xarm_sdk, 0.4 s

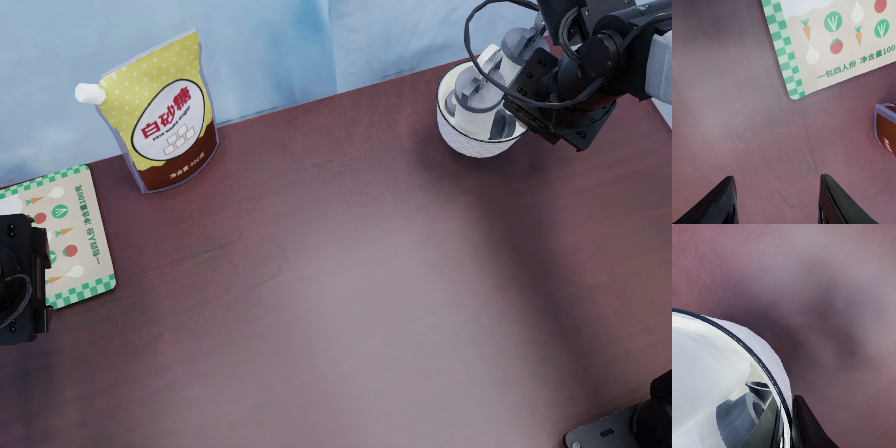R 361 -321 98, 34 -6 -94, -78 -58 -24, 7. L 317 231 163, 24 -7 -97, 94 -23 24, 40. Camera 49 37 710, 39 -14 -91, -34 -94 0
right.set_servo_cartesian([360.7, -320.7, 97.8, -165.6, -14.2, -56.6])
right.set_gripper_position(62)
left.set_servo_cartesian([317.1, 230.6, 163.4, 165.8, 0.4, 76.1])
left.set_gripper_position(350)

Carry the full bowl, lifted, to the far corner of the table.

right.set_servo_cartesian([366.1, -390.2, 100.3, -167.2, -15.5, -71.8])
right.set_gripper_position(0)
left.set_servo_cartesian([317.1, 230.7, 163.5, 165.8, 0.4, 76.1])
left.set_gripper_position(344)
